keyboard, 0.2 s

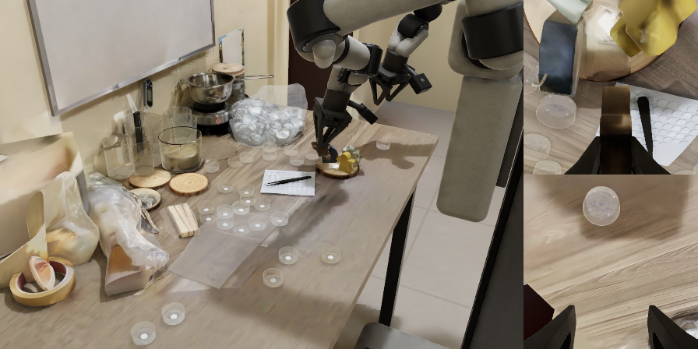R 317 472 1236, -13 98 16, -80 0 -60, 42. L 145 527 1093, -25 97 -3, 18 1 -98, 16. Camera 611, 0 49 87, 100 0 0

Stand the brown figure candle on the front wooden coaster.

L> a27 r3 s4 x15
